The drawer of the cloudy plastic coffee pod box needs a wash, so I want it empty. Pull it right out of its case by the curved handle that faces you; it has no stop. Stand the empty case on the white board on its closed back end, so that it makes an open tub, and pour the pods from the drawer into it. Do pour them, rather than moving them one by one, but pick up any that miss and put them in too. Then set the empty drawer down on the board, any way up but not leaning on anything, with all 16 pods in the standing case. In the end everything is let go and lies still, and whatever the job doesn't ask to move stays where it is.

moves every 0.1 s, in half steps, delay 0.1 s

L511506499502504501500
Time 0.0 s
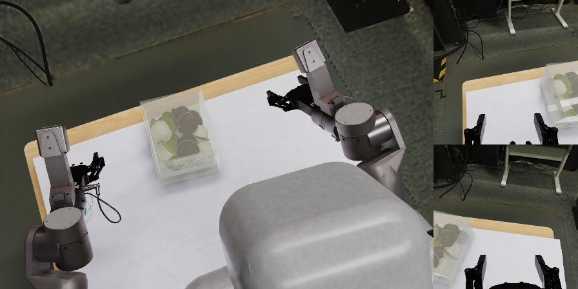C563 R534737404462558572588498548070e592730292 L428738362486559580598499518071e440725234

L520512498504508499500
L545530491507518498500
L563542487511526499500
L586562481513534498500e461454437
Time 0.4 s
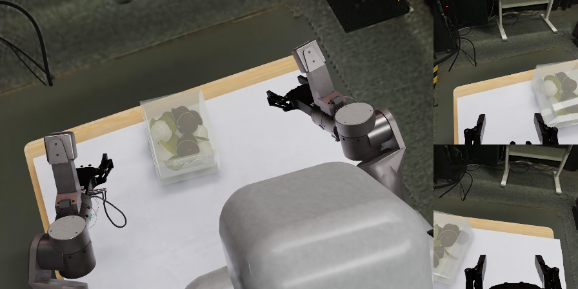C563 R534737404462558572588498548070e592730292 L434740362493554584600498509071e437723229

L597572479516538497500
L603580474515540499500
L605580475515540499500
L604576477516540497500
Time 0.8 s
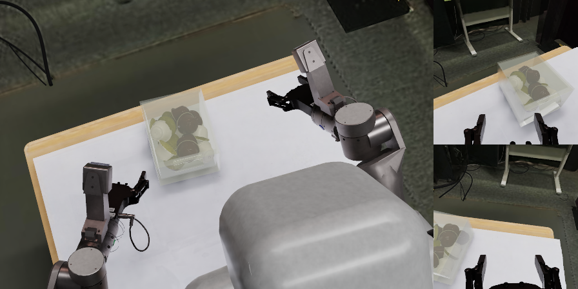C563 R534737404462558572588498548070e592730292 L454751359518541590598497482071e432716220

L602574478516538497500
L587564484514534496500
L576554487514530496500
L549536493511520499500
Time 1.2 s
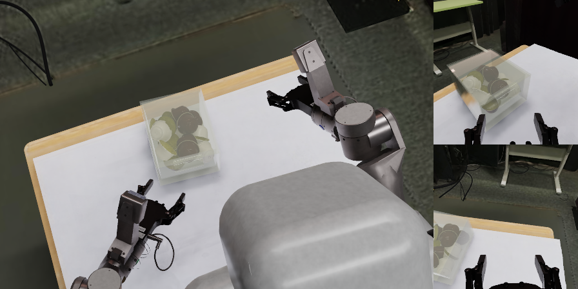C563 R534737404462558572588498548070e592730292 L473764355542529586590499456071e432717222

L531526495504512499500
L515510500
L506504502
hold
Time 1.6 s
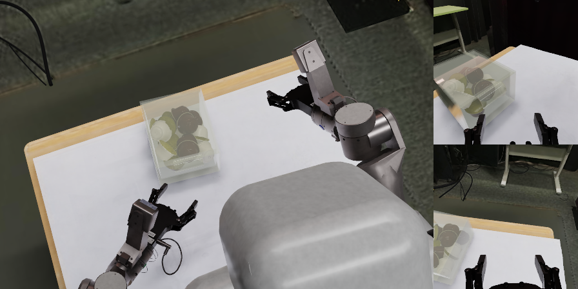C563 R534737404462558572588498548070e592730292 L479768355549526583586500449071e434720225

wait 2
L503512503
L504526506
L511554512500504500500
L515574519
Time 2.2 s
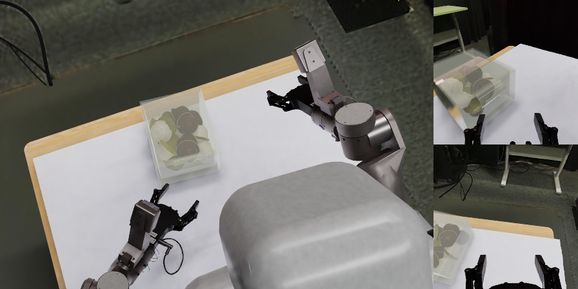C563 R534737404462558572588498548070e592730292 L480773356550525583585500448071e436722229

L510572533497506501494
L507556544498508499494
L497530556500508500493
L494516557500508500500
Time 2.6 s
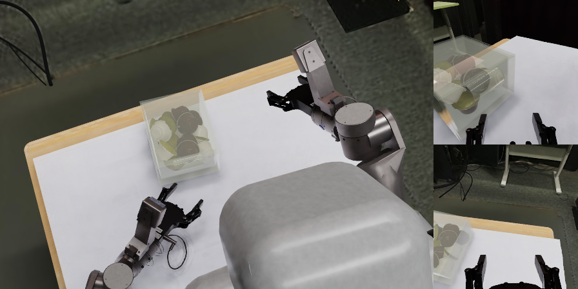C563 R534737404462558572588498548070e592730292 L482784362554526580583500444065e439726238

L492504552
L492500544
L497498530
L495498522
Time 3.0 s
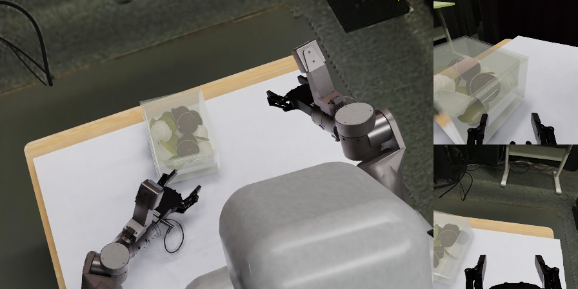C563 R534737404462558572588498548070e592730292 L481786371556526579581500442063e440728247

L496492511500498500494
L498484508500498500494
L501480504500498500493
L501486503
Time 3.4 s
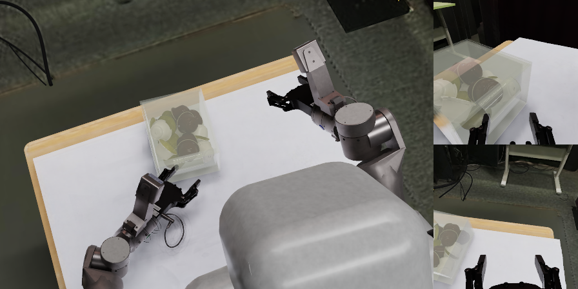C563 R534737404462558572588498548070e592730292 L481784373556526579581500442057e440728249

L500494500
hold
hold
hold
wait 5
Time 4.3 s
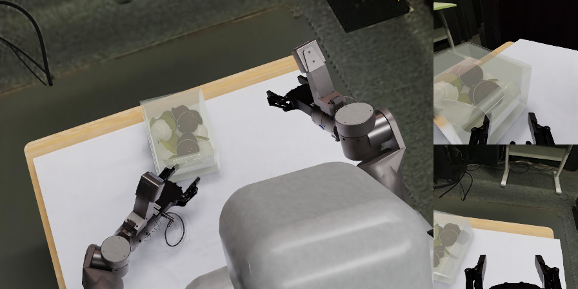C563 R534737404462558572588498548070e592730292 L481783373556526579582500442054e440728248

L496498505500502500460
L494494511500504500460
L493494508500508500460
L497496503502512501477
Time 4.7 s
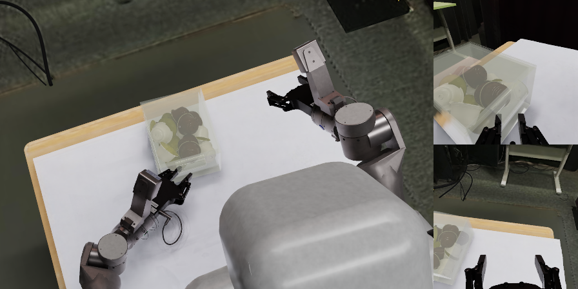C563 R534737404462558572588498548070e592730292 L481782374558526577580499440016e439727250

L492498498502514501486
L491498495502518501486
L496498486502522501487
L498498479500526500490
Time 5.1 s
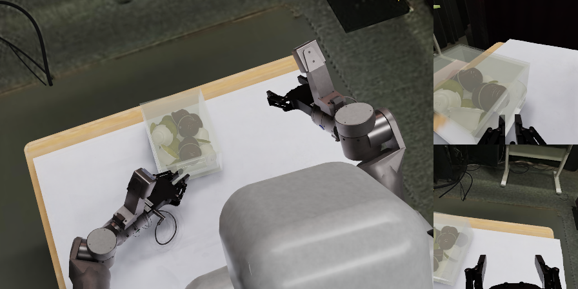C563 R534737404462558572588498548070e593730292 L480782373566526571573500432013e437726253

R494504494500494500500 L503498470499526502490
R487506487499488497500 L503498465501524503490
R471518472497476495489 L508498454502514501491
R457524459497464495489 L513498447502506501491
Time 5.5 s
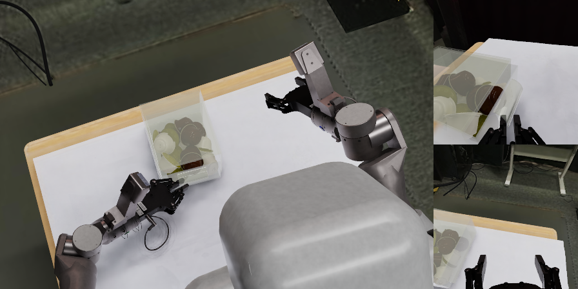C563 R532737402458559569584498554069e596729293 L481782366576526559561500421010e433724254

R448534447496454492482e579468528 L524500426
R445536442496450492487 L528498412
R446538441497450491482 L531500403501500498491
R445536442497450491488 L529500402
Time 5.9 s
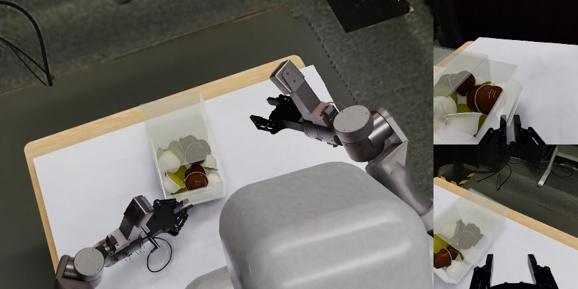C563 R520743391440562551562497578047e609724299 L484782352577526559561500421010e431722243

R443536442496448492482 L529500402
R442536444498448493488 L529498402
R442540444498448493484 L529498409
R442542444499448491490 L527498416
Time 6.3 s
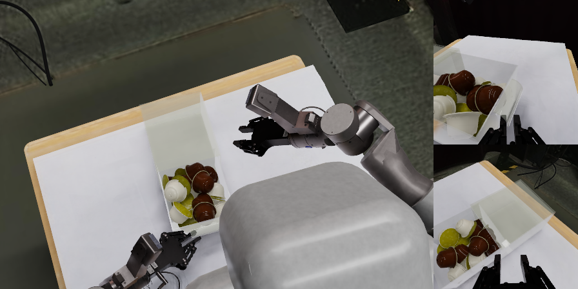C563 R508750378428566524529497596026e615718310 L489783333576526559561500421010e429718228

R443548448499450491490 L523498428
R443552448498450493494 L521498433
R448556454497456495500 L521500442
R451556457497460495500 L519500447
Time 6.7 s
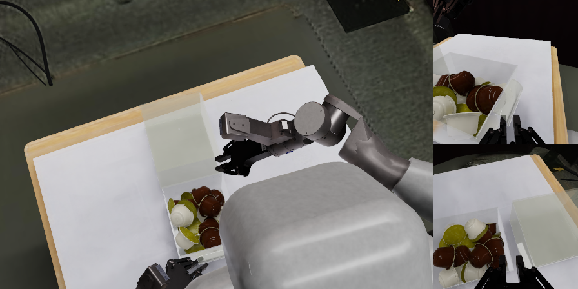C563 R497761367428569496493498600014e610716322 L492783319576526559561500421010e428713220

R464542469497472495500 L510500474
R474526483499482497500 L504500495
R487510494500492500500 L501498504
R496504499
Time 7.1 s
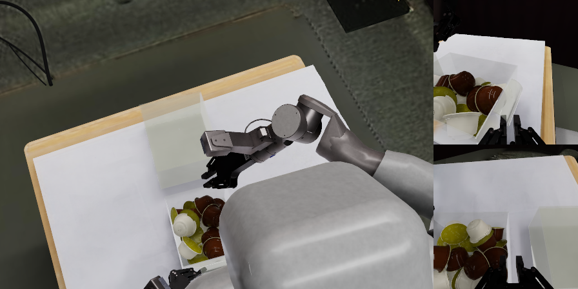C563 R490768361432571483475500597014e603717328 L494783315577526559561500421010e428712217

hold
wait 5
R490508497
R484518497500498500500
R476528496
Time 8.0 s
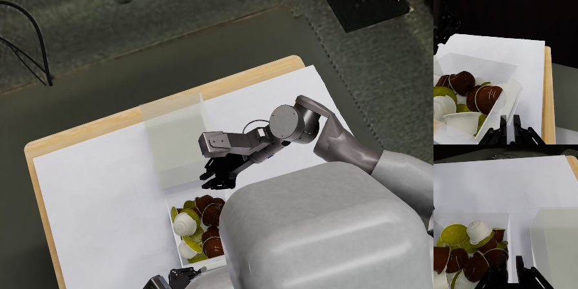C563 R489770361432571482474500597014e601717328 L494783315577526559561500420010e428712217

R475534498500496500500
R480532496
R486530498
R490526499
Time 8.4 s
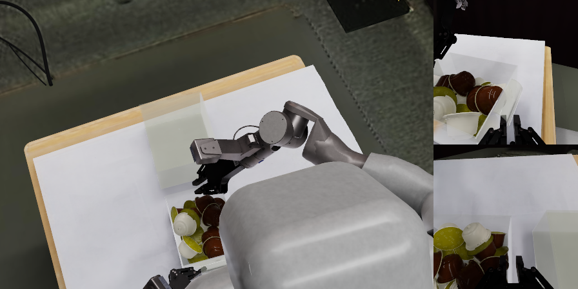C563 R485776360432571480472500596014e597719329 L494783315577526559561500420010e428712217

R492522498
R496512499500500500486
R498506499500500500486
R499502502500500500494
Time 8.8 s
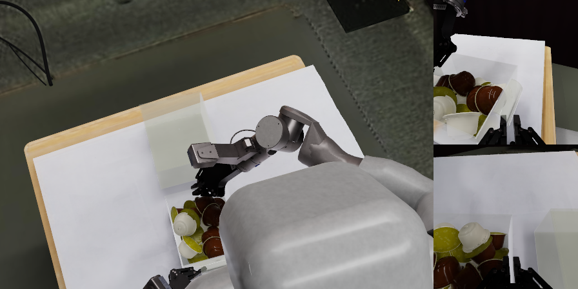C563 R484779360432571480472500596004e595720328 L494783315577526559561500420010e428712217

hold
hold
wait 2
L501502496499498502514
L504502495499498502510
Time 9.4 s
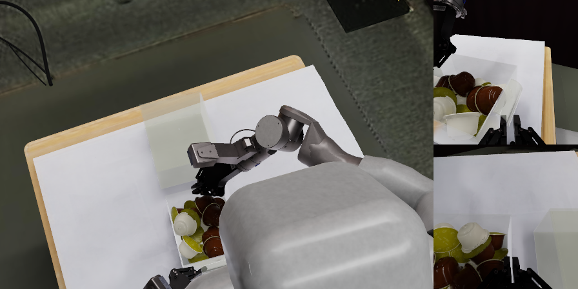C563 R484779360432571480472500596003e595720328 L494783315577526559561500421010e428712217

L499500489498500499512
L491500489498500499505
R505492497502500501498 L479496481
R509484497506500502498 L469492473
